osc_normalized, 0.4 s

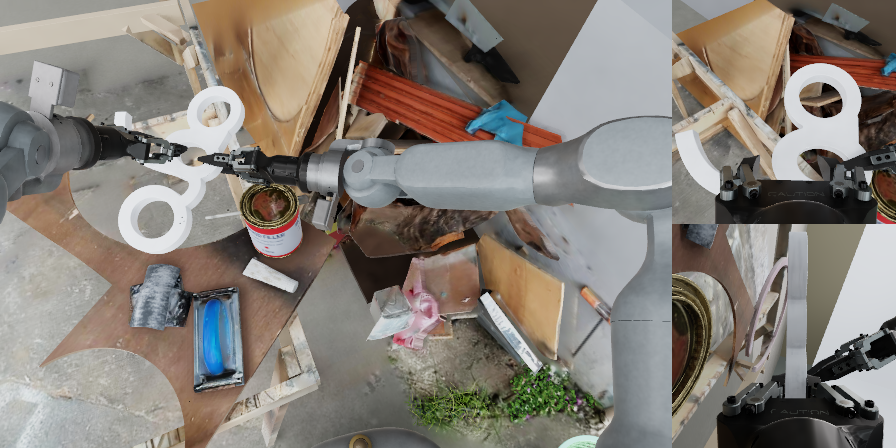R 612 202 210, 38 92 -9, -20 18 96, 20. L 647 260 232, 55 -39 -74, -54 -84 4, 66. Camera 127 70 798, 48 -10 -87, -20 -98 0

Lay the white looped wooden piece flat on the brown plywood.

[0.000, 0.000, 0.000, 0.000, 0.000, 0.000, 1.00, 0.027, -0.019, -0.054, -0.002, -0.014, -0.017, -0.30]
